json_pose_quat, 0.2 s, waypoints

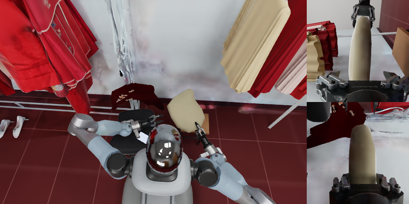R 386 -242 597, 87 48 8, -7 -3 100, 60. L 416 -12 605, 37 -93 0, 0 0 -100, 101. Camera -156 29 1817, 50 3 -86, 6 -100 0
{"right": {"position": [0.386, -0.242, 0.597], "rotation": [0.374, 0.342, 0.586, 0.633], "gripper": 0.060}, "left": {"position": [0.416, -0.012, 0.605], "rotation": [0.136, -0.134, 0.695, -0.694], "gripper": 0.101}}

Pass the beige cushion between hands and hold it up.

{"right": {"gripper": 0.019}, "left": {"position": [0.418, -0.012, 0.605], "rotation": [0.137, -0.133, 0.695, -0.693]}}
